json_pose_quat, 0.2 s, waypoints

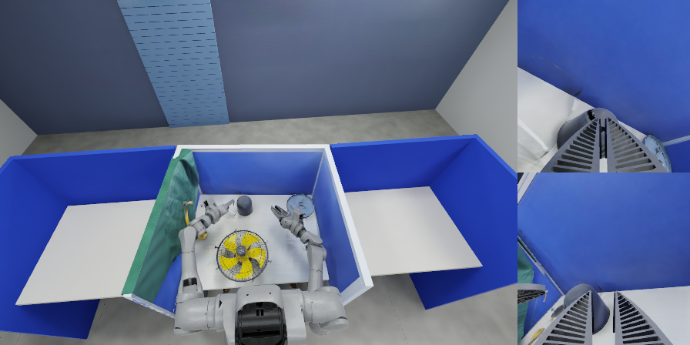R 610 -114 173, 81 55 -21, 39 -77 -50, 28. L 673 155 176, 74 -46 -49, 0 -73 68, 6. Camera -115 -13 1421, 63 -1 -77, -5 -100 -3
{"right": {"position": [0.610, -0.114, 0.173], "rotation": [0.337, -0.777, -0.022, -0.532], "gripper": 0.028}, "left": {"position": [0.673, 0.155, 0.176], "rotation": [0.336, 0.852, 0.149, 0.374], "gripper": 0.006}}

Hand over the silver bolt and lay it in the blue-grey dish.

{"right": {"position": [0.606, -0.054, 0.188], "rotation": [0.408, -0.746, -0.031, -0.526], "gripper": 0.027}, "left": {"position": [0.658, 0.111, 0.192], "rotation": [0.452, 0.802, 0.223, 0.322], "gripper": 0.001}}
